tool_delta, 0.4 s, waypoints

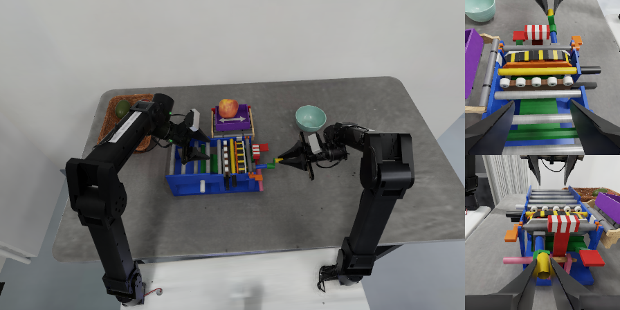R 151 734 484, -97 26 -5, -6 -1 100, 14. L -92 689 498, 74 68 3, 4 0 -100, 61. Camera 865, -1 82 57, 100 1 0

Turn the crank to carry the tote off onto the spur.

R494510503500500499486 L499500501500500500499
